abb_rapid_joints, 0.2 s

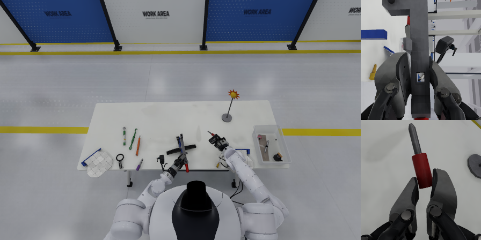R joints -66 -55 56 -90 -78 -4 16, 559 -176 127, 84 38 -38, 53 -74 41, 17. L joints 98 -66 -62 -113 -7 -1 -1, 390 42 188, 82 -57 -7, 3 -7 100, 22. Camera -94 26 1335, 55 3 -84, 2 -100 -3
T_ROB_R: MoveAbsJ [-65.9,-55.1,56.3,-90.3,-77.8,-4.1,16.3], vmax, fine, tool0;
T_ROB_R: g_MoveTo 17.2;
T_ROB_L: MoveAbsJ [97.6,-65.9,-62.2,-113.4,-7.2,-0.8,-1.4], vmax, fine, tool0;
T_ROB_L: g_MoveTo 21.6;

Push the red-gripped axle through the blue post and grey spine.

T_ROB_R: MoveAbsJ [-63.5,-55.1,54.0,-89.1,-81.5,-9.9,10.9], vmax, fine, tool0;
T_ROB_R: g_MoveTo 0.0;
T_ROB_L: g_MoveTo 0.0;
